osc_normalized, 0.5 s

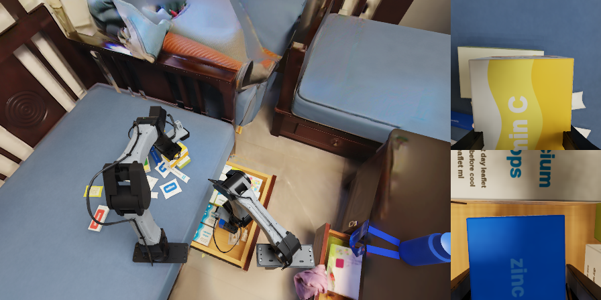R 181 -15 -258, 10 33 -94, 94 -34 -2, 63. L 372 210 122, 14 -16 -98, -67 -74 3, 46. Camera -109 -32 979, 50 3 -86, 2 -100 -2

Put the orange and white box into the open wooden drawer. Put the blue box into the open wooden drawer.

[0.009, 0.006, 0.201, 0.006, -0.006, 0.000, -0.29, -0.222, -0.287, -0.024, -0.011, -0.011, -0.192, 0.14]
